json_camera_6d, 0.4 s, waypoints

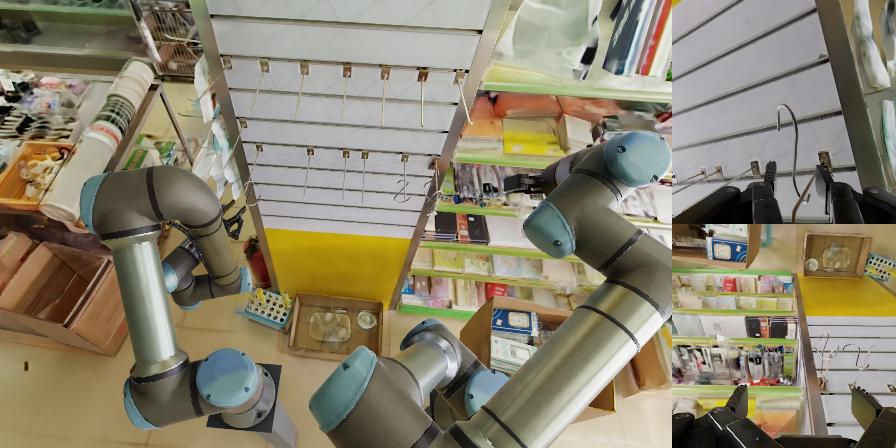R 409 -69 826, 3 6 100, -100 -7 3, 87. L -301 -52 1196, 47 -65 59, -84 -54 7, 36. Camera 2235, 1 -55 -84
{"right": {"position": [0.409, -0.069, 0.826], "rotation": [-0.072, 0.996, -0.053, -0.997, -0.071, 0.033], "gripper": 0.087}, "left": {"position": [-0.301, -0.052, 1.196], "rotation": [-0.273, 0.531, 0.802, -0.838, -0.541, 0.072], "gripper": 0.036}}

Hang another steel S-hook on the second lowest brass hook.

{"right": {"position": [0.409, -0.069, 0.826], "rotation": [-0.072, 0.996, -0.053, -0.997, -0.071, 0.033], "gripper": 0.088}, "left": {"position": [-0.164, -0.039, 1.189], "rotation": [-0.315, 0.496, 0.809, -0.824, -0.566, 0.026], "gripper": 0.036}}
